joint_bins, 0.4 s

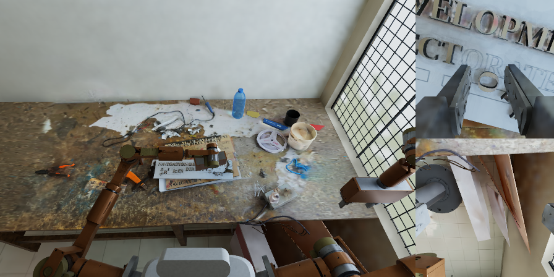R joints 65 5 -9 -115 136 124 64, 196 -532 333, -1 2 -100, -1 -100 -2, 84. L joints -15 94 3 -68 -94 81 -101, 514 -29 52, 22 5 -97, 25 -97 0, 22. Camera -85 -40 1053, 63 1 -78, 0 -100 -2

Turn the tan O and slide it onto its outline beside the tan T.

128 128 128 128 128 128 128 254 129 128 129 128 129 127 129 68
